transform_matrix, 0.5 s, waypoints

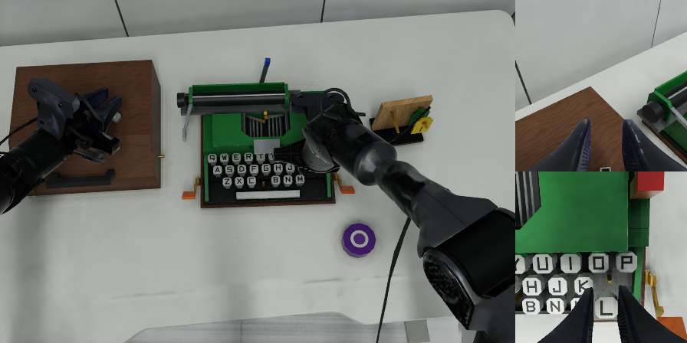R 376 -136 77, 20 0 -98, -4 -100 -1, 14. L 469 190 163, 75 -55 -37, -59 -81 0, 20. Camera 23 -17 946, 37 -2 -93, -7 -100 0
right matrix: 0.978 -0.045 0.203 0.376 -0.046 -0.999 0.001 -0.136 0.202 -0.010 -0.979 0.077; gripper: 0.014
left matrix: 0.298 -0.589 0.751 0.469 -0.217 -0.808 -0.548 0.190 0.930 0.000 -0.368 0.163; gripper: 0.020

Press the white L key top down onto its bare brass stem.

right matrix: 0.978 -0.033 0.208 0.378 -0.032 -0.999 -0.006 -0.138 0.208 -0.001 -0.978 0.073; gripper: 0.000
left matrix: 0.298 -0.589 0.751 0.469 -0.225 -0.808 -0.544 0.193 0.928 -0.007 -0.373 0.162; gripper: 0.021
